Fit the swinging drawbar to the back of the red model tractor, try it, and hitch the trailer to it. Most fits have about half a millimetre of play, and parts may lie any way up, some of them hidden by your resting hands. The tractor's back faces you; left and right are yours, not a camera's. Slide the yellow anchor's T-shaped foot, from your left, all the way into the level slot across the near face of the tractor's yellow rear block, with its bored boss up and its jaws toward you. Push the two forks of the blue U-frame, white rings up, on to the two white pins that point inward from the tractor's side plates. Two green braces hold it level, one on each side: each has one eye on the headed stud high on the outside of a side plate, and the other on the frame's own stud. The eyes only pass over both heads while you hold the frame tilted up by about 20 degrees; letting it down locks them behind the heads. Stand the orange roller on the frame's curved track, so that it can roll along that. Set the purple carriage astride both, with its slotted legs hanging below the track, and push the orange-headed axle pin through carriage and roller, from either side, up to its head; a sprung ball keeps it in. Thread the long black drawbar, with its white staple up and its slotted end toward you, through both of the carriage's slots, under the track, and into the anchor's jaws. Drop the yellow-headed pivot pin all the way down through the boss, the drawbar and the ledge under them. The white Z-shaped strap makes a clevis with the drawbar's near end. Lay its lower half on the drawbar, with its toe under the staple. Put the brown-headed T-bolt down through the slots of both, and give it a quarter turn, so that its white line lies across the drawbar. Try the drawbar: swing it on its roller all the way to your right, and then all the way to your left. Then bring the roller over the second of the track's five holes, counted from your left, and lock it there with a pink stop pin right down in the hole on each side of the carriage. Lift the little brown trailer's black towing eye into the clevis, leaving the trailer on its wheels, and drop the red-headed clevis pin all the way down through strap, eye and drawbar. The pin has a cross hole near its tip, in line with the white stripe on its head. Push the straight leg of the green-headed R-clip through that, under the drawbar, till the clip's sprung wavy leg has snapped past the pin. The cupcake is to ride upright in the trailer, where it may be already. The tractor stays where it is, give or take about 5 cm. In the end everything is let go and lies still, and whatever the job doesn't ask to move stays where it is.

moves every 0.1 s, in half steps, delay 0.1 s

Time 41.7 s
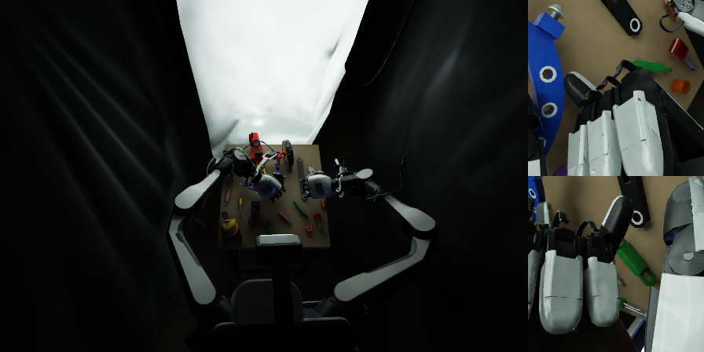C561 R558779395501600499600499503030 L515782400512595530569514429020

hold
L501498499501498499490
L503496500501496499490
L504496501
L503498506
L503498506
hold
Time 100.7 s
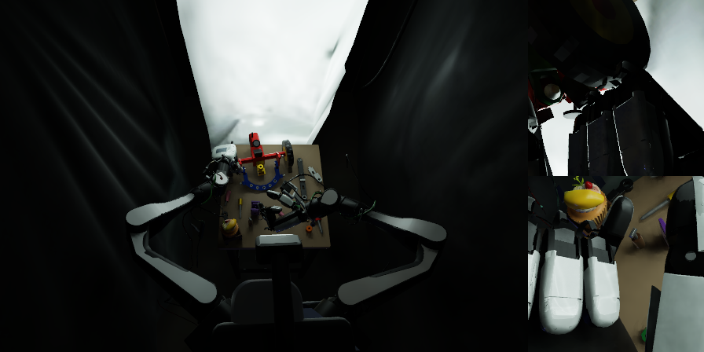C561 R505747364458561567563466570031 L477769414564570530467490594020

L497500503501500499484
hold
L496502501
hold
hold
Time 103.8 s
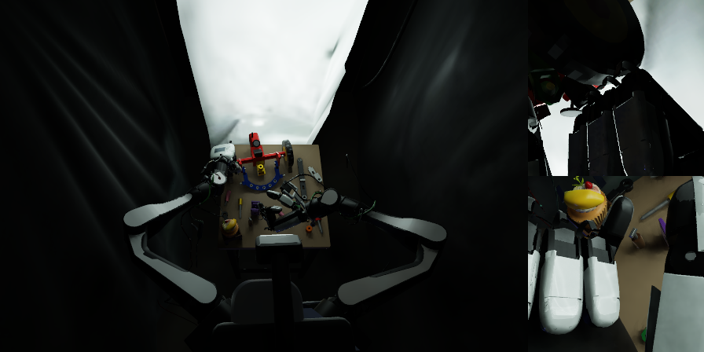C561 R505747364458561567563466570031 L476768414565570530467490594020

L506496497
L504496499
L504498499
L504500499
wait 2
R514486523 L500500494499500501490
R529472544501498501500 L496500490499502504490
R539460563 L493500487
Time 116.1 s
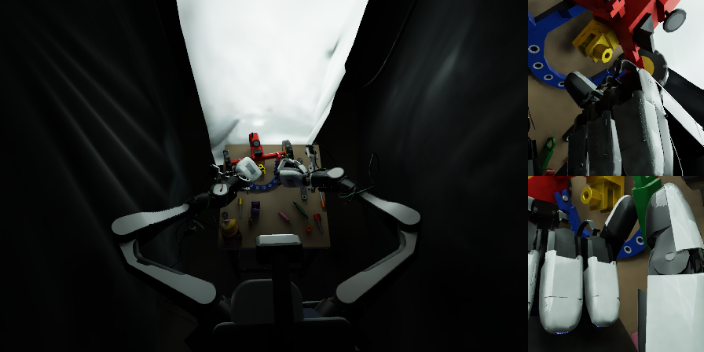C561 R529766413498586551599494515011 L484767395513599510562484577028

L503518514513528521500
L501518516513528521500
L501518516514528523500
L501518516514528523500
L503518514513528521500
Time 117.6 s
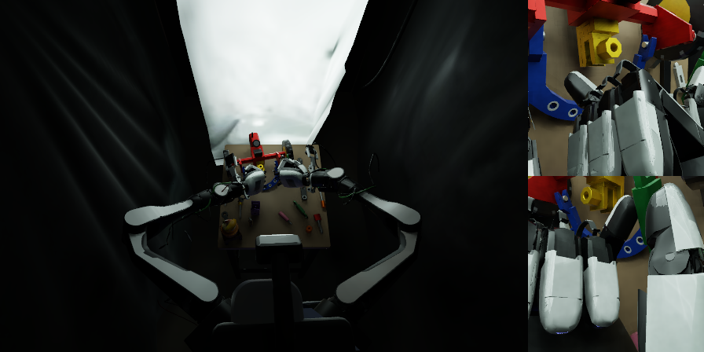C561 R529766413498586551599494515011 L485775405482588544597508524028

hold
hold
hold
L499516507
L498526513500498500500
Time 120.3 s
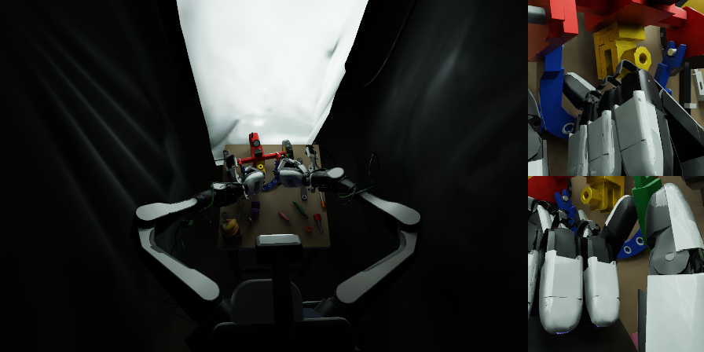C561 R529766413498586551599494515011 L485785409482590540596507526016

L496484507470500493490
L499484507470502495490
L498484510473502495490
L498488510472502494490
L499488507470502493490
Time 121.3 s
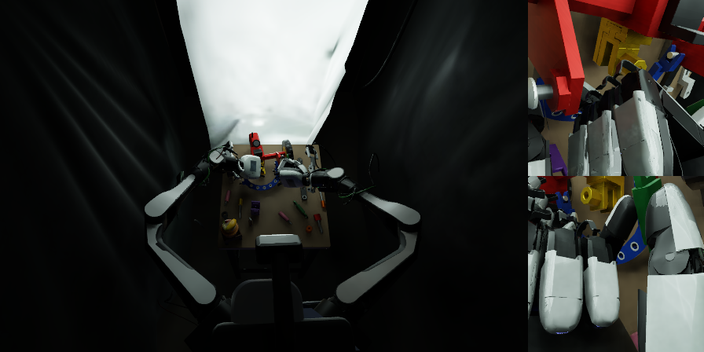C561 R529766413498586551599494515011 L484781408496599484597508522000

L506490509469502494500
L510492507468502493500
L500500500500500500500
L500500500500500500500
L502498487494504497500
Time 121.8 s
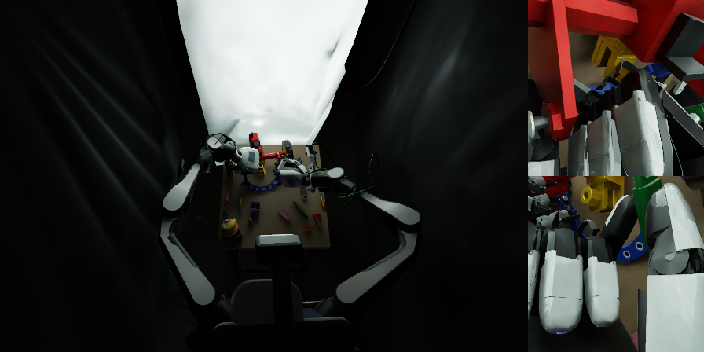C561 R529766413498586551599494515011 L485779408499595469598508519000

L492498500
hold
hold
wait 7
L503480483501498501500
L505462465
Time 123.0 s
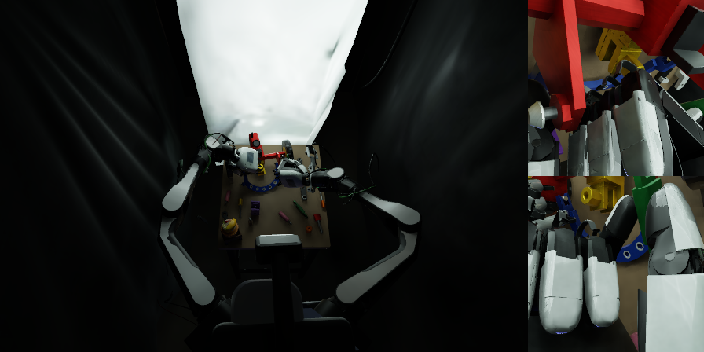C561 R529766413498586551599494515011 L483779408498595468597509521000

L510460459510496496514
L503472469517490495506
L493490482527482496508
L493502487530480496506
L493508487531474497508
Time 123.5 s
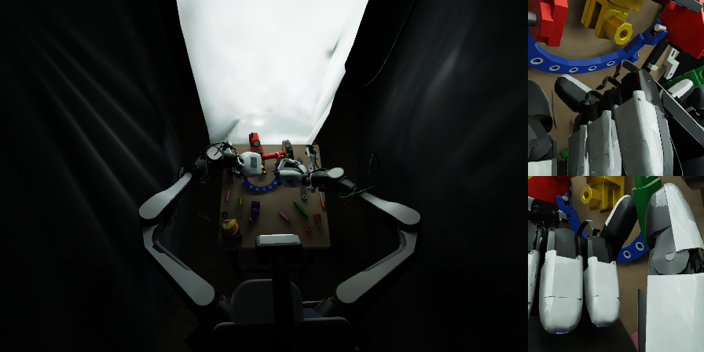C561 R529766413498586551599494515011 L487774402504598483596501529002

L494508486528472497508
L497508486525470500511
L499510487523470503509
L506510486524470504512
L513510485521472504510
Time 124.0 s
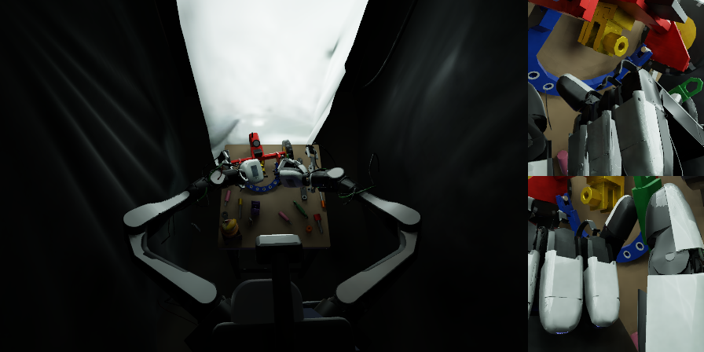C561 R529766413498586551599494515011 L487776401505600507585493552010

L511508486514482503508
L511508489511480506510
L509508492515472507509
L514514483513466507511
L521514482515472510510
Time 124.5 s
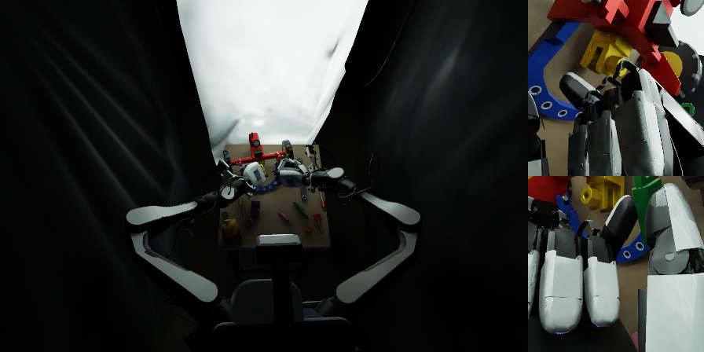C561 R529766413498586551599494515011 L486777400493597522570489571019

L523514486514470511512
L518512490514468514510
L518510490507480507508
L521508490501494501506
L514504494500502500505
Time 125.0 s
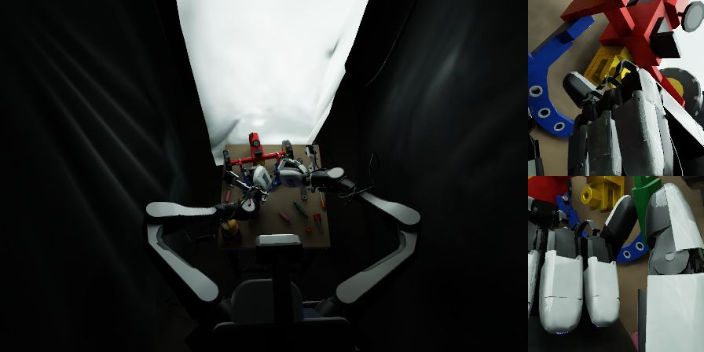C561 R529766413498586551599494515011 L490779398483595527559488580025

L501502499500500500505
hold
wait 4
L497514506
L497526511500502500500
L496532513
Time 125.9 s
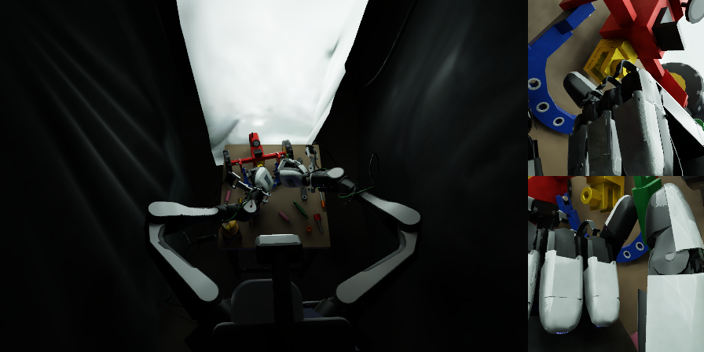C561 R529766413498586551599494515011 L488781400482594528558487581026

L497528508500504500500
L504520504
L503516503
L503516503
L503516503
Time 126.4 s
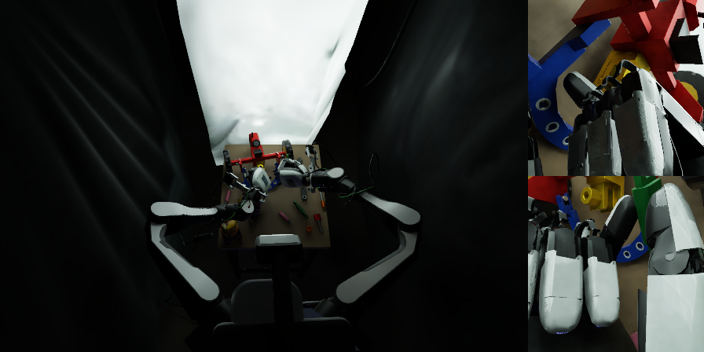C561 R529766413498586551599494515011 L487785402483594528559487580026

L501518501
L501516501
L503512500
L504506499
L507502499499502499472
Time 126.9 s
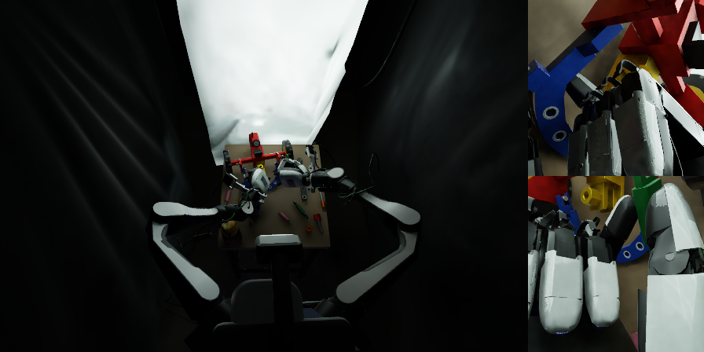C561 R529766413498586551599494515011 L486788402482594528559487580026

L507500499499502499472
L504500499499500499483
L504502499499500499483
L504502499499500499483
L504502499
L504502499
L503502497
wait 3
L503496503496498499490
L504492507492494494490
L501486510485494493490
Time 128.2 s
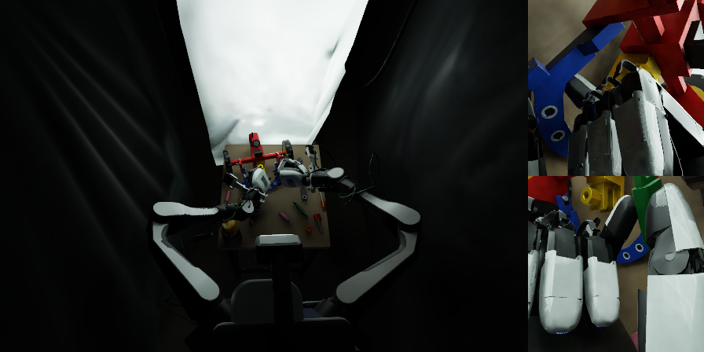C561 R529766413498586551599494515011 L486788402483596524557489581021

L496478513482496493490
L496474513479498493490
L496472513479498493490
L497472514479498493490
L496474516479500493490
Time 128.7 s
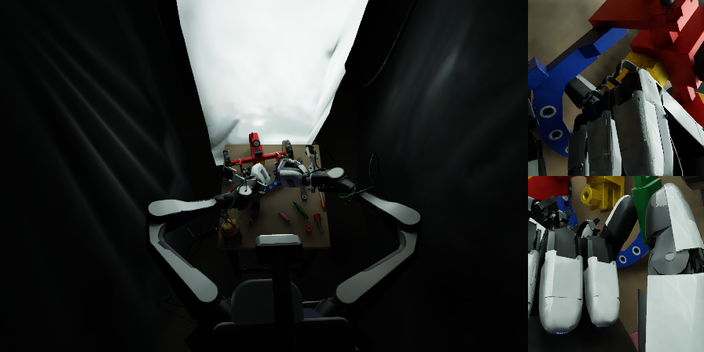C561 R529766413498586551599494515011 L487786400488599502555505583021

L500474517479500493490
L503474517480500491490
L498476518479498493490
L496476518479498493490
L497476520480498494490
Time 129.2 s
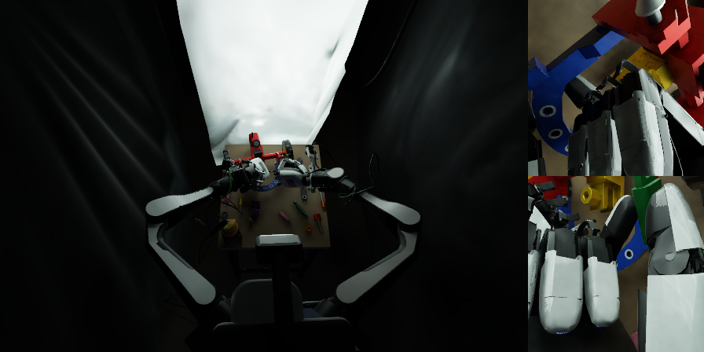C561 R529766413498586551599494515011 L487782399494597477556522580021

L497478523480498494490
L497478523480498494490
L497480523480498494490
L497480525480498494490
L498482524479498493490
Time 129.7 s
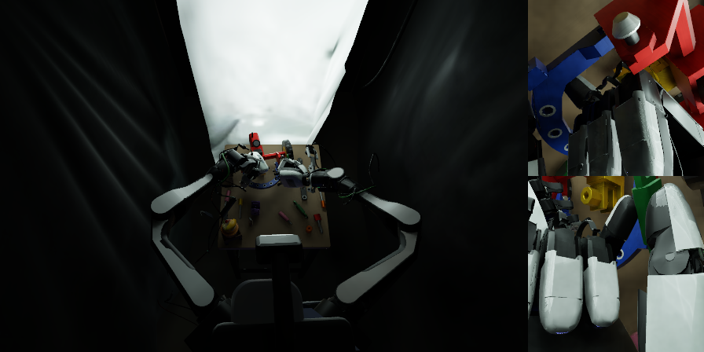C561 R529766413498586551599494515011 L487779401499589455558537572021

L500486514486498497490
L500492511
L498496510
L498496510
L498496510
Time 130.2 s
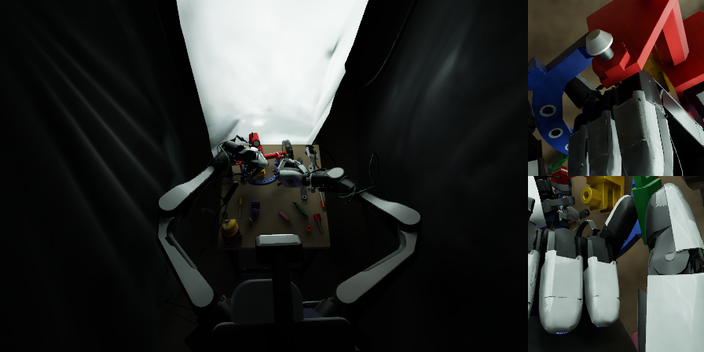C561 R529766413498586551599494515011 L487778402501586450558540571021

L498496510
L499496507
L499496507
L499496507
L500496506
L500496506
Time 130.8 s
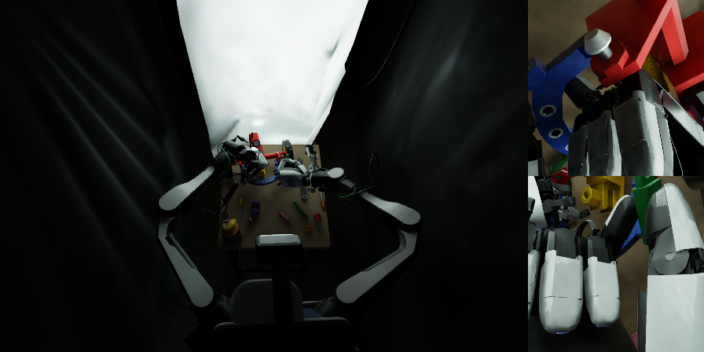C561 R529766413498586551599494515011 L487778402500587450558540571021

L500496506
L500498506
L500498506
L499498504
L499498504
L501498504
L501498504
L501498504
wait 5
L500496503496500499490
L499494504492500497490
L499494504490500498490
L499496504489500497490
L500500503493500499490
hold
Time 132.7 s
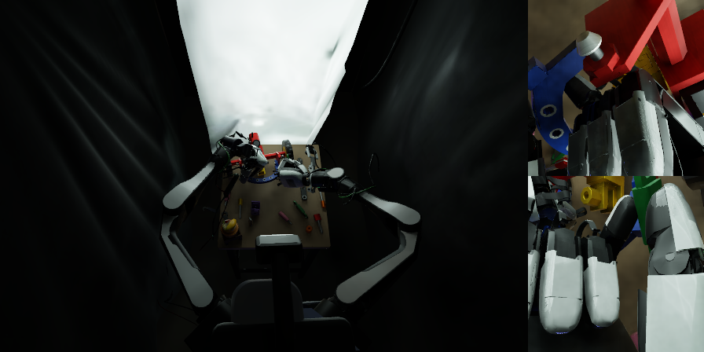C561 R529766413498586551599494515011 L487776402502583444559544567021

L500504503
L501504501
L501504501
L501504501
L501504501
L501504501
L500504503
L501504501
L501504501
L501504501
L501504501
R496510504497500500492 L500504503
R491518508496498499492 L501504501
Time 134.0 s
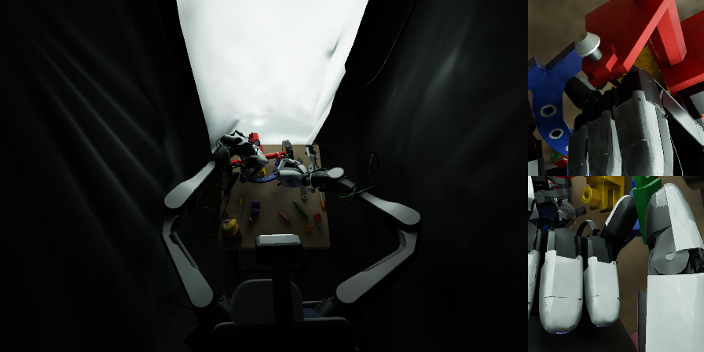C561 R529766413497586550599494516011 L487776402502582443559545567021

R489522508 L501504501
R491516506 L501504501
R493514504497498500492 L500504503
R491514506 L501504501
R487518507 L501504501
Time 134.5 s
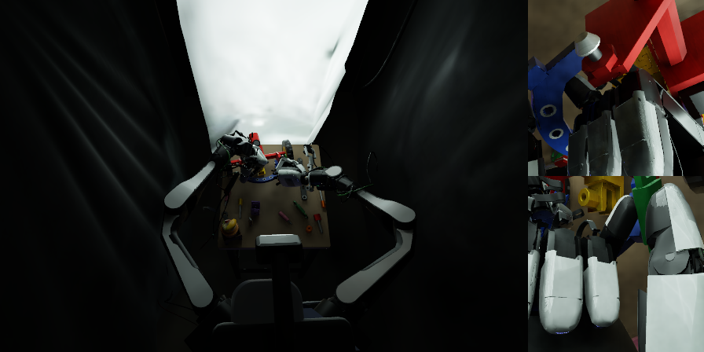C561 R528769416497587549598494516011 L487776402502582443559545567021

R487518504496498499492 L501504501
R490516504 L501504501
R490510501 L501504501
R493506499 L501504501
R494504497 L500504503
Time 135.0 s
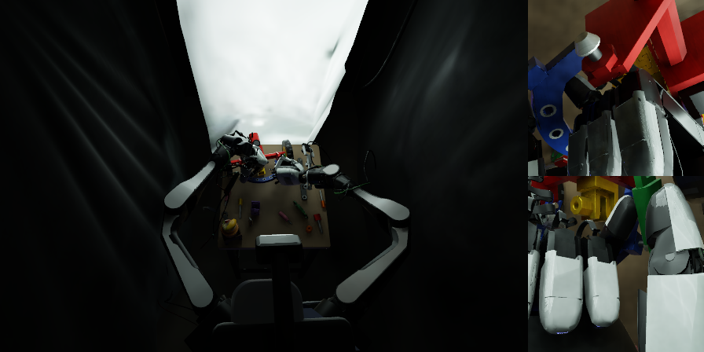C561 R527771417498588548598493516011 L487776402502582443559545567021

R496504496 L501504501
R496504496 L501504501
R496504496 L501504501
R496504496 L501504501
R497504497 L501504501
R497504497 L501504501
R497504497 L501504501
R499502496 L501504501
R499502496 L501504501
R499502496 L501504501
R497502497 L501504501
R497502497 L501504501
L501504501
L501504501
L501504501
L501504501
R496494501501502501492 L501504501
R491486506503506500492 L501504501
R493484504 L501504501
R494482503 L501504501
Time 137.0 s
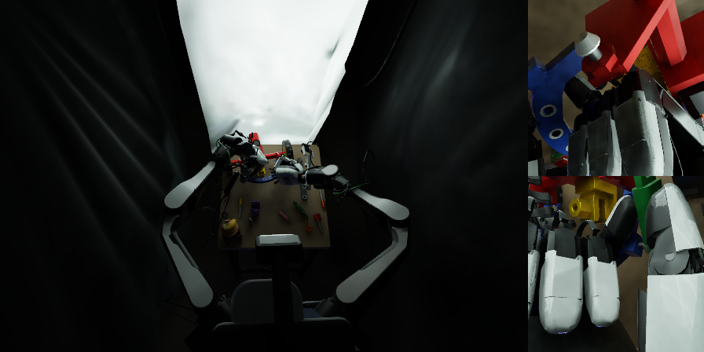C561 R527771417500587549599492514011 L487776402502582443559545567021

R492490500 L501504501
R487496498 L501504501
R486498503 L501504501
R487498507 L501504501
R484492507 L501504501
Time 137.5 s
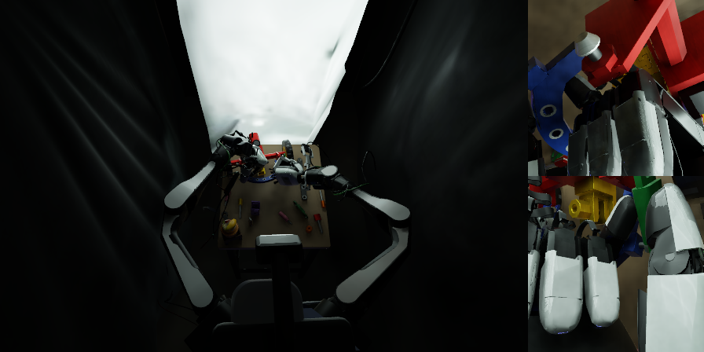C561 R527771418500587548599492513011 L487776402502582443559545567021

R482488507 L500504503
R483484503 L501504501
R483484500 L501504501
R483486497 L501504501
R483486497 L500504503
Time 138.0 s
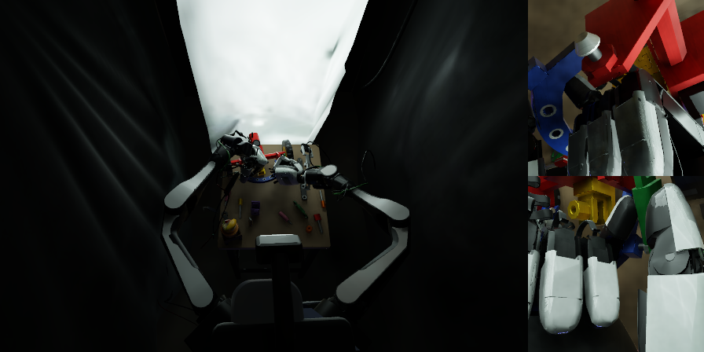C561 R527771418502587548599491513011 L487776402502582443559545567021

R479492498 L500504503
R477496500 L501504501
R476496501 L501504501
R475494503 L501504501
R473490498 L501504501
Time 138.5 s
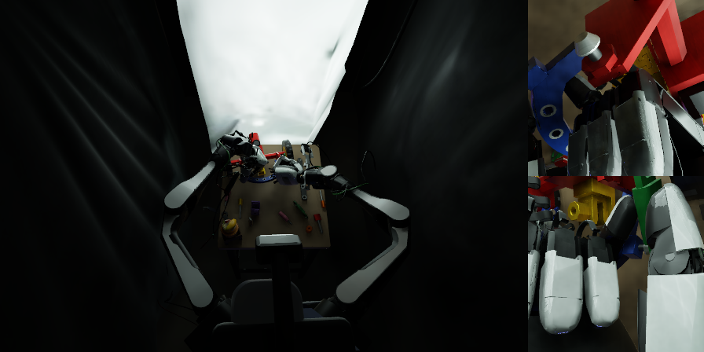C561 R527771418502587548599492512011 L487776402502582443559545567021

R473486495 L501504501
R473488495 L501504501
R473488495503496503492 L500504503
R473488495501494504492 L501504501
R473488495501494504492 L501504501
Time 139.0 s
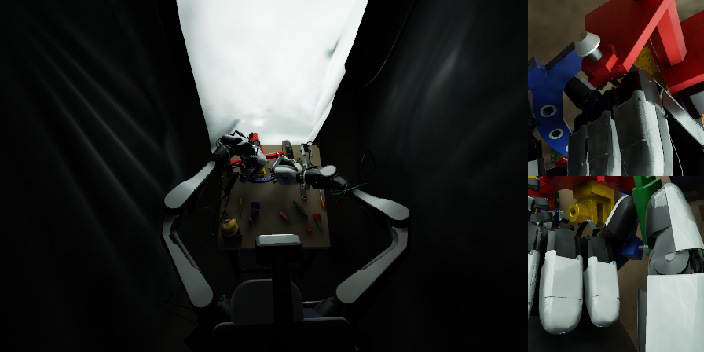C561 R527771418503587549599491512011 L487776402502582443559545567021

R473488495501494504492 L501504501
R475488497501496504492 L501504501
R480494497 L501504501
R493498499 L501504501
R493498499 L501504501
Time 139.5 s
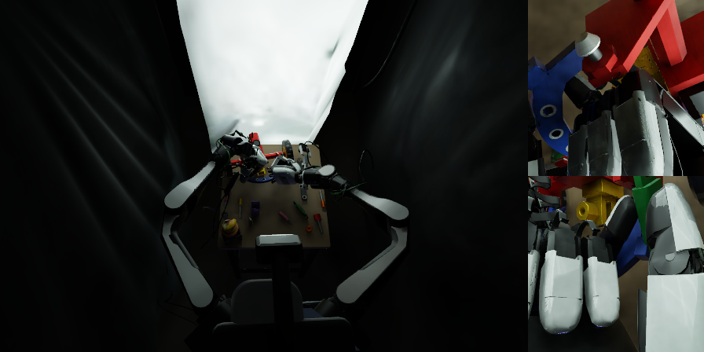C561 R525770418501587549599492513011 L487776402502582443559545567021

R493498499 L501504501
R493498499 L501504501
R493498499 L501504501
R493498499 L501504501
R493498499 L501504501
R494498500 L501504501
R493498499 L501504501
R494498497 L501504501
R494498497 L501504501
R494498500 L501504501
R496498499 L501504501
R500500500500494500492 L501504501
R506500500500490497492 L501504501
R504498499500494497492 L501504501
R503494497 L501504501
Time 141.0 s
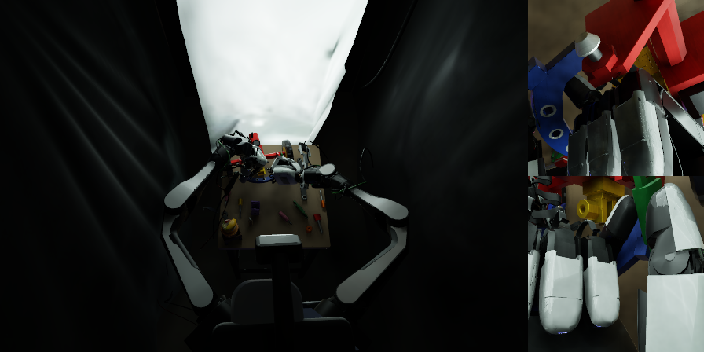C561 R524770418500587550598491516011 L487776402502582443559545567021

R503500497 L501504501
R501506499 L501504501
R499508499 L501504501
R497510497499498501492 L501504501
R496506499 L501504501
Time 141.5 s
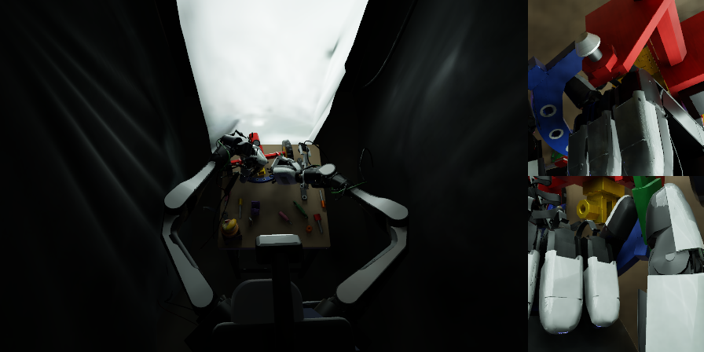C561 R524770418499587550598492516011 L487776402502582443559545567021

R493502499 L501504501
R496500499 L501504501
R497496497 L501504501
R499498496 L501504501
R499500493 L501504501
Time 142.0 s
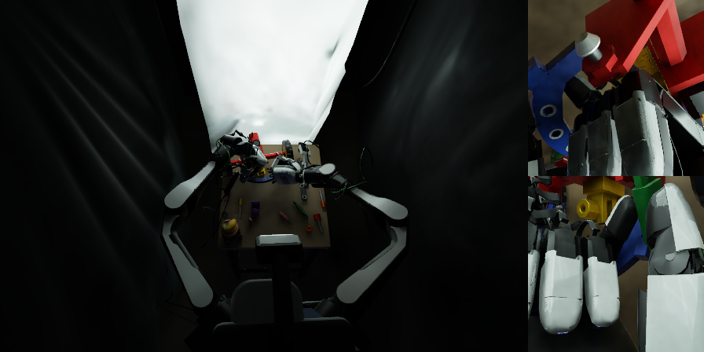C561 R524770418500587549598491516011 L487776402502582443559545567021

R496506493 L501504501
R493508496 L501504501
R490504496 L501504501
R487502496 L501504501
R487500496 L501504501
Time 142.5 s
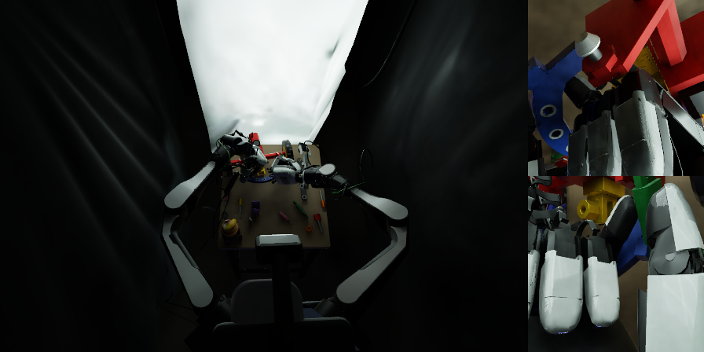C561 R524770418500587550598491516011 L487776402502582443559545567021

R489500494 L501504501
R490502496 L501504501
R489502494 L501504501
R490502496 L501504501
R489502494 L501504501
R490502496 L501504501
R489502494 L501504501
R489502494 L501504501
R489502494 L501504501
R490502496 L501504501
R489502494 L501504501
R489502494 L501504501
R489502494 L499506501504500501490
R489502494 L499508501507500501490
R489502494 L499508501507500501490
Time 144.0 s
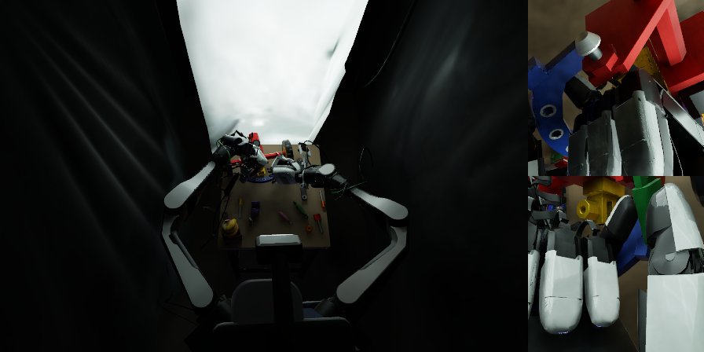C561 R524770418500587550598491516011 L487776402501584445558544568021

R489502494 L499508499507500501490
R490502496 L499506499
R490502496 L500506500
R493502496 L500506500
R496502496 L501506499
